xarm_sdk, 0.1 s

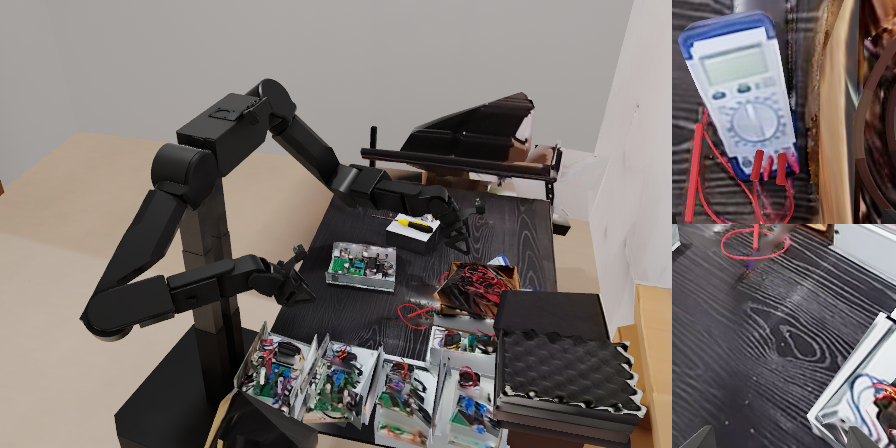R 417 -183 239, 55 56 -62, 71 -70 0, 49. L 719 244 184, 55 13 -82, 23 -97 0, 79. Base. Camera 933 -1241 1244, -32 76 -56, 92 38 0
right.set_servo_cartesian([417.2, -183.5, 238.5, 179.8, -51.6, 45.4])
right.set_gripper_position(420)
left.set_servo_cartesian([718.8, 243.5, 183.8, -179.9, -34.6, 13.3])
left.set_gripper_position(667)
base.move(0.0, 0.0, 0.0)

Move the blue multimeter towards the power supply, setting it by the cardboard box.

right.set_servo_cartesian([417.5, -183.6, 238.5, 179.8, -51.6, 45.4])
right.set_gripper_position(427)
left.set_servo_cartesian([718.4, 239.7, 180.9, -180.0, -34.2, 13.1])
left.set_gripper_position(681)
